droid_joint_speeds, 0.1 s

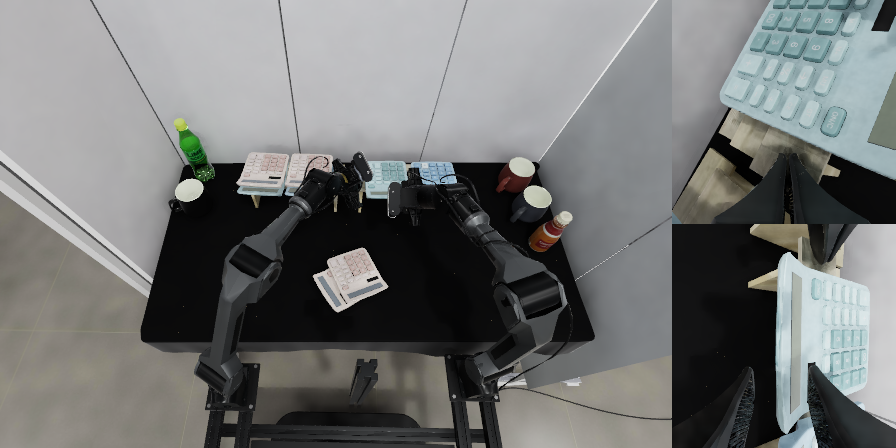R joints 16 96 -76 13 36 -87, 424 -140 165, 54 34 -77, 82 0 57, 33. L joints -34 125 -114 -5 40 42, 494 -33 132, 51 -44 -74, -85 -40 -35, 0. Camera -128 41 985, 50 -1 -87, -3 -100 -1

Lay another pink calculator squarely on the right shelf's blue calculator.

[0.10, -0.29, 0.19, -0.21, 0.08, 0.19, 0.66, -0.01, -0.01, 0.02, 0.01, -0.01, -0.01, 1.00]
